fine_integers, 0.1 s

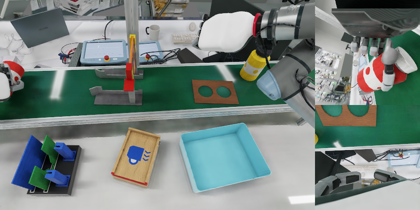R 717 -217 402, 48 -11 -87, 8 99 -8, 20, tips -26 101 205, -24 139 209, -33 93 138, -54 91 136, -77 93 132. L 674 563 259, 71 29 -65, 16 -95 -26, 83, tips 5 76 206, 5 180 205, 21 107 130, 41 110 127, 63 116 119. Camera 182 11 825, 56 -6 -83, -4 -100 5
71741,-21747,40168,820,26336,-1334,2026,-2608,10105,20489,-2395,13926,20866,-3329,9301,13779,-5406,9083,13612,-7693,9321,13186,67432,56289,25923,-26036,-667,-11279,8268,509,7606,20586,501,18021,20455,2073,10657,13040,4126,10950,12666,6268,11561,11907

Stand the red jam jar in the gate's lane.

71742,-21751,40160,826,26334,-1342,2600,-2607,10107,20488,-2383,13851,20832,-3330,9300,13791,-5408,9081,13629,-7692,9321,13183,67455,56280,26136,-26018,-681,-11328,3461,510,7602,20586,501,18017,20455,2068,10658,13016,4125,10950,12660,6262,11561,11887
